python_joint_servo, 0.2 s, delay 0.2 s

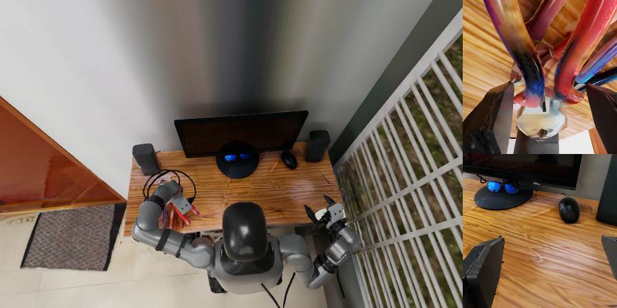R joints 15 -16 -72 -38 23 47 81, 168 -283 151, 89 38 -26, 39 -92 -2, 80. L joints -133 84 -147 -7 10 -19 -45, 267 271 63, 19 15 -97, -62 79 0, 57. Camera -95 48 1098, 46 -3 -89, -8 -100 -1
right.servo_j([0.266, -0.287, -1.253, -0.665, 0.396, 0.814, 1.414])
right.gripper.move(0.080)
left.servo_j([-2.313, 1.473, -2.572, -0.128, 0.181, -0.335, -0.785])
left.gripper.move(0.057)

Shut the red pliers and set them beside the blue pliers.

left.servo_j([-2.217, 1.546, -2.458, 0.270, 0.631, -0.841, -0.389])
left.gripper.move(0.017)
